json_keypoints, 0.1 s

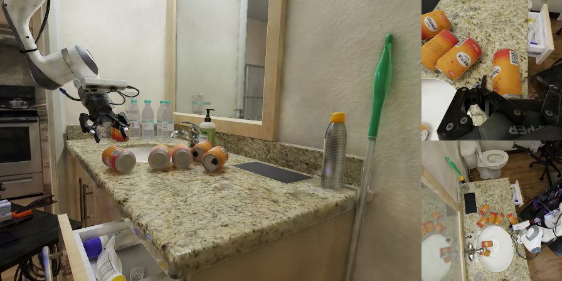R 328 -257 88, -27 -67 -69, -92 39 -2, 80. Camera -294 -838 211, 92 38 -15, 38 -92 3
{"arm": {"points": [360.4, -176.2, 171.1, 373.6, -276.3, 89.2, 281.7, -236.8, 87.2]}}

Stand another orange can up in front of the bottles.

{"arm": {"points": [357.1, -188.2, 123.1, 368.0, -288.5, 41.1, 276.1, -248.1, 40.8]}}
